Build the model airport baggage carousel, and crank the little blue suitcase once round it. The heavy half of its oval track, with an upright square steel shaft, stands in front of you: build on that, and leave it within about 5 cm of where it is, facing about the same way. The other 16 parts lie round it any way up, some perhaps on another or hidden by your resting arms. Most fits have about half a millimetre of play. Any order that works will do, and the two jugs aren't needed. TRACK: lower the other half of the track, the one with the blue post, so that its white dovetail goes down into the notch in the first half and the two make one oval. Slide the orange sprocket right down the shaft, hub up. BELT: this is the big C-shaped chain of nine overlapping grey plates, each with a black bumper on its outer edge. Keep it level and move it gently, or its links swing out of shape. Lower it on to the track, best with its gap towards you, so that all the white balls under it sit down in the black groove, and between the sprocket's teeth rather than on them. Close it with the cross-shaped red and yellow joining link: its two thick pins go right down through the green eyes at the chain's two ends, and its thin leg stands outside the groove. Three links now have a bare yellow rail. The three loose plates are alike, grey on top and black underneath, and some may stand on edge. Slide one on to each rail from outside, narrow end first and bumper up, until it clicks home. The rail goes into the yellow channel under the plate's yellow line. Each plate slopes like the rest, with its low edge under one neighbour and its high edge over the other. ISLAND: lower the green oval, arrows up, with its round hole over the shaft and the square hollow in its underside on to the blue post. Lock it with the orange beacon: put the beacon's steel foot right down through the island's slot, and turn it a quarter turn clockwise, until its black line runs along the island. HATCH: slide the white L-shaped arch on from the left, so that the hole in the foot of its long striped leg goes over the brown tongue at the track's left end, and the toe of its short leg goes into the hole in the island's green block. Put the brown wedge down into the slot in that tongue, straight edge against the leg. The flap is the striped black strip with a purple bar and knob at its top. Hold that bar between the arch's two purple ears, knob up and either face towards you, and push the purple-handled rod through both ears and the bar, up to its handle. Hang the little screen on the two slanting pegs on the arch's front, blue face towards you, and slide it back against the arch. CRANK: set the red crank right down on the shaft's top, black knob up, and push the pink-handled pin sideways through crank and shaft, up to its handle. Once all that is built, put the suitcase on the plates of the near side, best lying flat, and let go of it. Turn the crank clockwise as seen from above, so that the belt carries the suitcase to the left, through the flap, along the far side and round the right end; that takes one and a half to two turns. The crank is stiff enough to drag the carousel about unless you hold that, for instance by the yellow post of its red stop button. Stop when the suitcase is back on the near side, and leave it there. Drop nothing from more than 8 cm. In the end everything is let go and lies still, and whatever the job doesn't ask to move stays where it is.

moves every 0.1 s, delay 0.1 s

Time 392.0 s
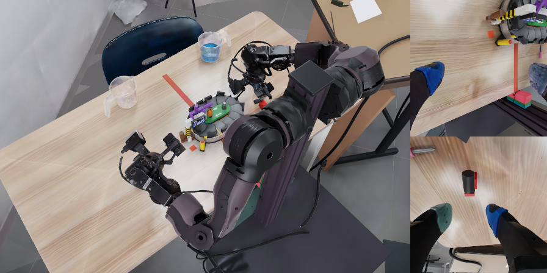C558 R550751454523597513460497592037e590690437 L474734382517574565572446543092e507698314

R505512500
R505513497
R504514497
R506514497e500500500
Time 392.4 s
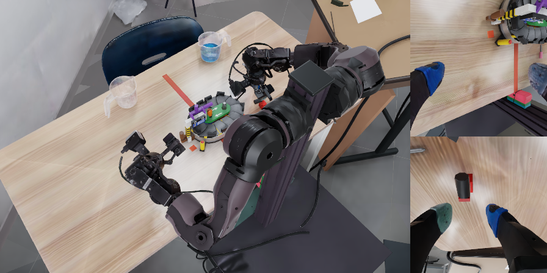C558 R551756455523596513460497592037e590690436 L474734382517574565572446543092e507698314

R505509497e500499501
R504506500
R501506502
R502508501
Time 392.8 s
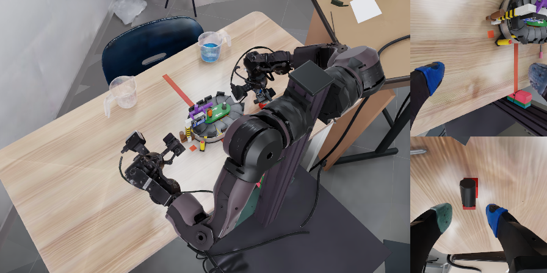C558 R552759455523596512460498591037e590691436 L474734382517574565572446543092e507698314

R501506499
R502506498
R502507499
R503506498
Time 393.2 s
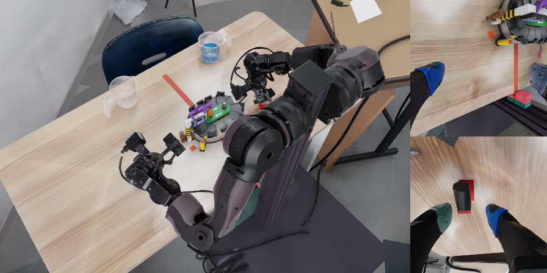C558 R552761455523596513460497592037e589691436 L474734382517574565572446543092e507698314

R502504497500499500464
R502503497500499500464
R502503497499499499479
R501502497499499499487
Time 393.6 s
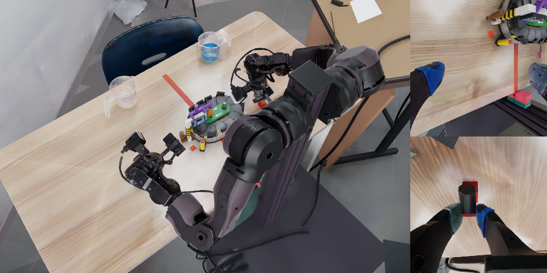C558 R552761455523596513459497591014e589691436 L474734382517574565572446543092e507698314

R502502498499500500487
R502502498500500500487
R501501498
R501502497
R501502498
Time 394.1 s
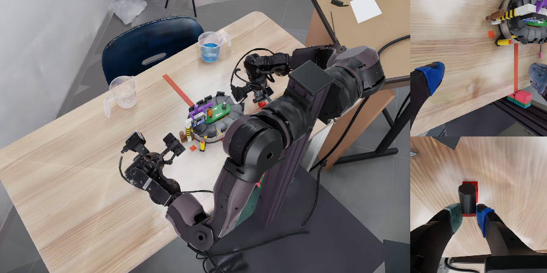C558 R552761455523596514459497591014e589691436 L474734382517574565572446543092e507698314

R501502498
R501501498
R501501498
R501501498
R501501498
R501501498
R501501498
R501501498
R501501498
R501501499
R501492498 L503499502501502504460
R500482498 L506499505503503508460
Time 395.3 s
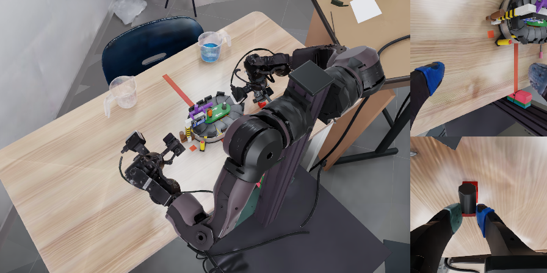C558 R553761453523597511459499591014e590691436 L474734383515574566575448541069e508699314

R494474500498505503490 L510499508505504511460
R488471503497512507490 L511500507505504512478
R483472504497515509490 L512500508506504512490
R484475503497516509490 L513500508506504513500
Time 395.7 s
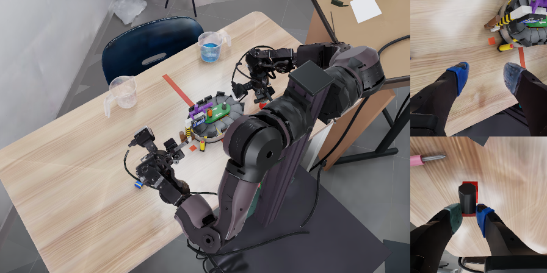C558 R551754449519598501471505596014e593689437 L477734386506571570585459534037e513700313

R484477501496517509490 L514500508506504513500
R484478501496517509490e504488507 L514500509506504512500
R484479502496516509490e504488508 L515500509505504512500
R486480504497514508490 L515500509505505512500
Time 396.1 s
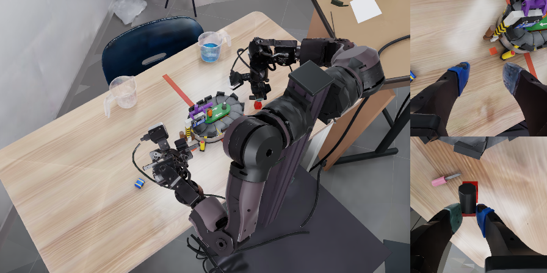C558 R547748446508599487493514599014e594687438 L481733389496565576593475527037e520701312

R487482503498513507490 L515500509506505512500
R486483501498513508490 L514500509506505512500e510495493
R487484500497512508490 L515500509506505512500e507493491
R489485500496512507490 L515501508505505513500
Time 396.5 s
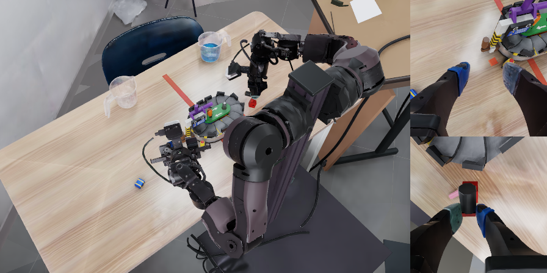C558 R543744444495598480510520597014e597686438 L486732393489556582598492518037e526701311

R488485499496514507490 L514501508505504513500
R487484498495515508490 L514500508506504512500
R487484497495515508490 L513499509506504512500e502495495
R487485498495516508490 L513500509505504512500e500496495
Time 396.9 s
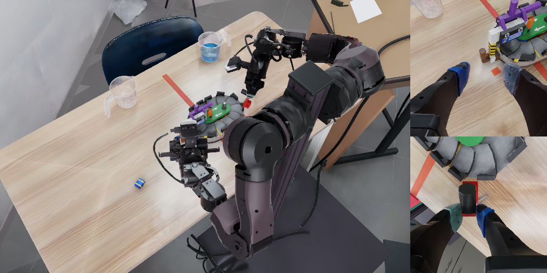C558 R539740441482595473527531591014e600686438 L490731397483545588598511514037e529700310

R486485496494516509490 L515502508504506513500
R487485496494516509490 L513501507505505513500
R488486496494516508490e508513488 L513501508505504513500
R488486496495516508490e507517485 L513501508505504513500
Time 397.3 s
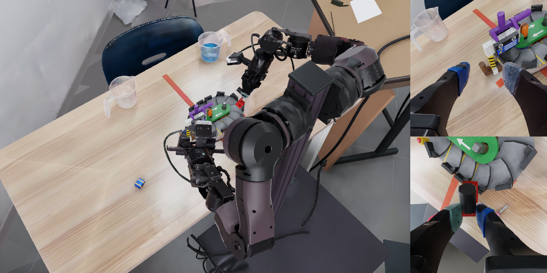C558 R534735439464589471544543579014e603688435 L494731401481535592595532508037e529700309

R487488492493516509490 L514501509506505512500
R487488490492515509490 L513500509506505512500
R487488493493515508490 L512499510506504513500
R487488494494516508490e502520479 L512498510506504513500
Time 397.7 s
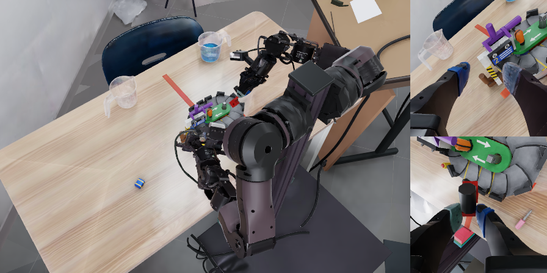C558 R530732435449581472555556562014e606694429 L499731404481524595587549505037e530701310

R487488493494516509490e500524473 L513499510506505513500
R485488490492516510490 L512499510506505513500
R486490489492515509490 L512499510506505513500
R486489492493516509490 L512498510506504514500
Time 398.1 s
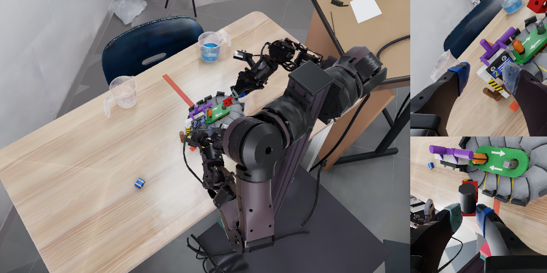C558 R525729431434572478560568543014e607701420 L504731408484512598576565504037e530703313

R486489492493516509490e492521465 L512499510506504513500
R488490493493514509490e488522462 L511499509506505511500
R490491493494509508490 L507499506504503508500
R492493495496508506490 L506499505503502507500
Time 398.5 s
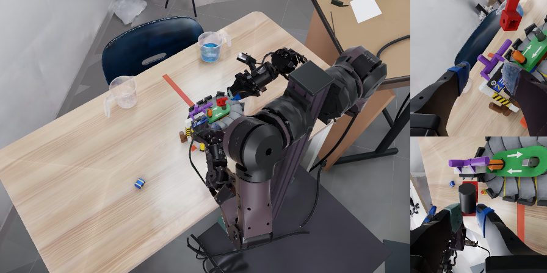C558 R521727427423563485559578523014e605707408 L507730411488502599563577506037e530705316

R492493500497509505490 L507498505503502506500
R492493499497509505490e485510472 L507499505503503506500
R493493500498508504490e483510472 L505498505503502505500
R491492497496508506490 L505499505503502506500
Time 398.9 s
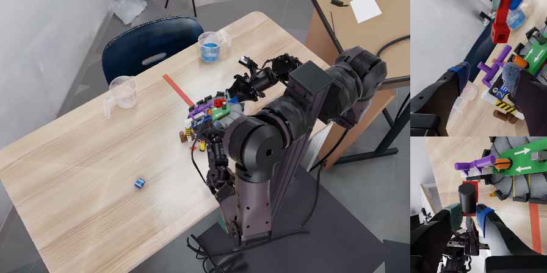C558 R519727426420560491558580515014e603710401 L509730412490499599558581507037e530706318

R492493498496508506490 L507498505504503507500
R495495501498507504490 L506499504503502505500
R497495502499504502490 L503499502
R498495504 L502499501
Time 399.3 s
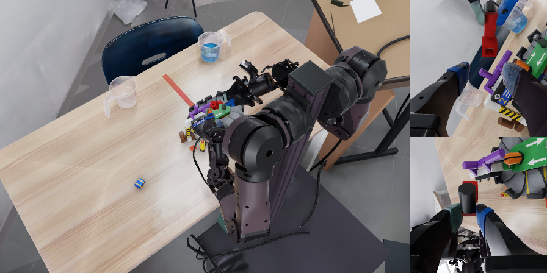C558 R517726424417555493555583506014e600711394 L510730414492495600552585509037e529707319

R499495506 L502499500
R499495506 L502499500
R499495506
R499495506
R499496504
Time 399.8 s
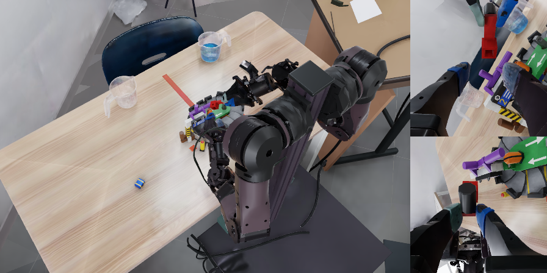C558 R517726424417555494555583506014e600711394 L511730414492494600552585509037e529707319

R499497503
R499498502
R499499501
hold
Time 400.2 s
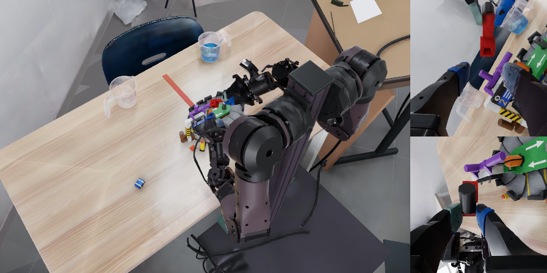C558 R517725425417555495555584506014e600711394 L511730414493494600552585509037e529707320

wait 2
L500500508
L501499516499500499500
L500498513
L499497512
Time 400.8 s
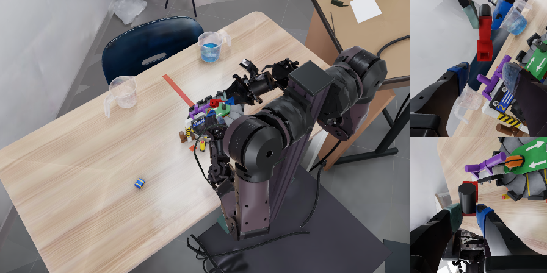C558 R517725425417555495555584506014e600711394 L511730417493495600553585509037e529708322

L499499512
L499498513
L499499508
L499500506
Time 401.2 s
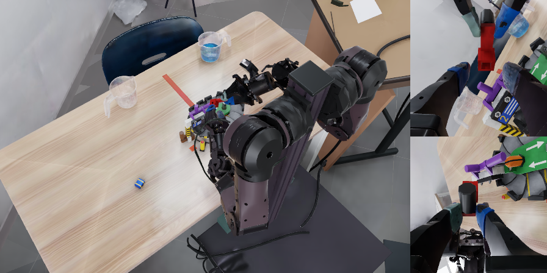C558 R517725425417555495555584506014e600711394 L511729421493494600552585509037e529709325

L499501507
L499500508
L499500506
L499500506
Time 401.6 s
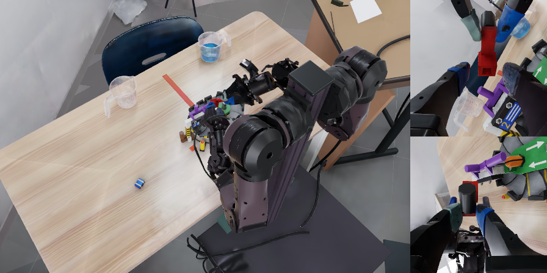C558 R517725425417555495555584506014e600711394 L511729423493494600552585509037e529710327

L499501507
L499500505
L500500502499500500464
L500501501499500500464
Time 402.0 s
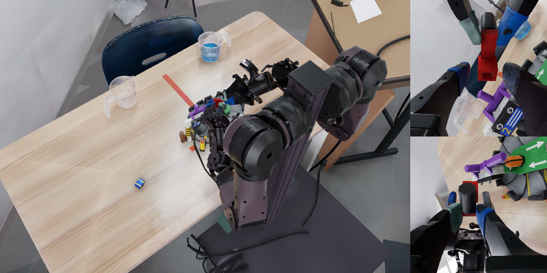C558 R517725425417555495555584506014e600711394 L511729425492495600552585508021e529711328

L500501500499500499480
L500500500500500499481
L500501500500500500481
L500500501500500500481
L500500501
L500500500
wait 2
R500500500500500500514
R500500500500500500512
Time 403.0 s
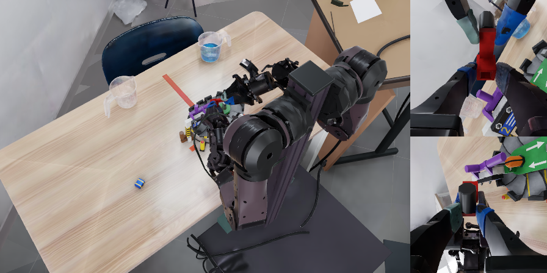C558 R517725425417555495555584506016e600711394 L511729425492495600552585508020e529711328

R500500500500500500509
hold
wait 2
R505496501
R510494501
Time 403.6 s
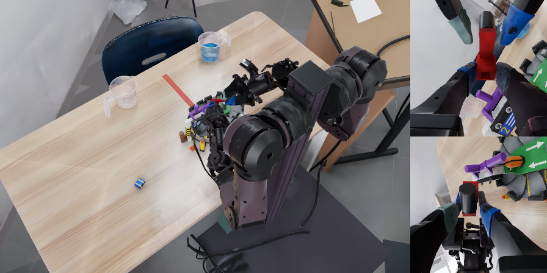C558 R517724425416555495554584507024e600711394 L511729425493495600553585508020e529711328

R514492502
R516493500
R519491500e507498490
R522490500e506498488
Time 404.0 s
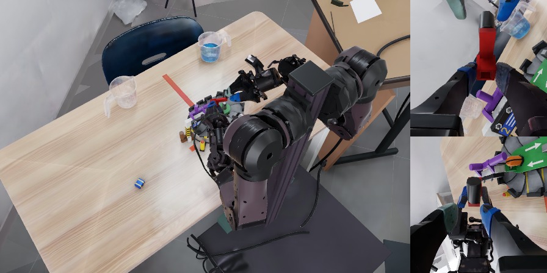C558 R523720425416555495554584508024e603711394 L511729425493495600553585508020e529711328

R514493501
R506499500
R502502499
R502501499
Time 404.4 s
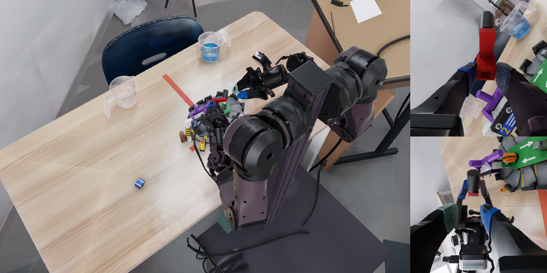C558 R526718426416554496554584507024e604710392 L511729425493495600553585508020e529711328

hold
hold
hold
hold
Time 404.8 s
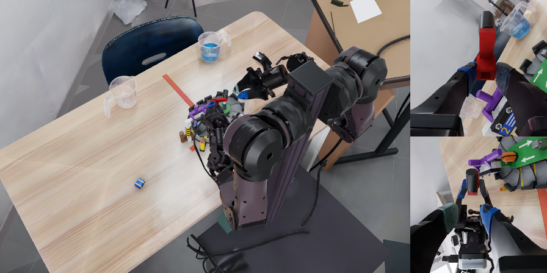C558 R526719426416554496554584507024e604710391 L511729425493495600553585508020e528711328

hold
R506499505505498503506 L498486503499501500490
R511497509510496506506 L497473506499503499490
R515497511513496507500 L493471512500510499490
R517497511515495508500e508497488 L489482516498515497490
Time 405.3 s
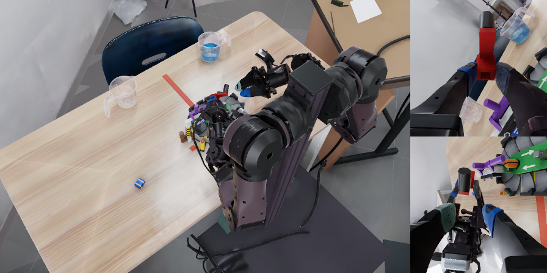C558 R529716428412547497546586520030e606709390 L511723428500498600557582501020e525711329

R516498510515495508500e504497487 L487484515498516498490
R513498508514496509500 L490484513498517498490
R510497506515495510500 L493485510498518498490
R509497506515495509500 L494484508498518498490
